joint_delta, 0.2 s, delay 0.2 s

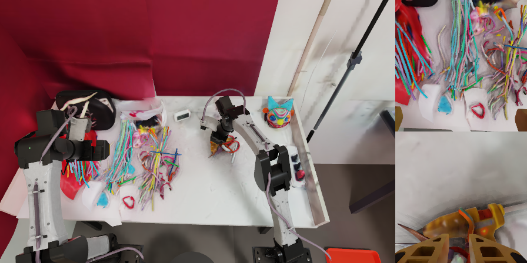R joints 22 135 123 -60 -14 -46, 474 -71 83, 17 35 -92, 94 -35 4, 16. L joints 13 77 99 -84 7 10, 276 355 309, 49 -1 -87, 1 -100 2, 94. Camera -107 -26 981, 56 3 -83, 2 -100 -2

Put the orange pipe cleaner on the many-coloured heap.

R470502497486475483501
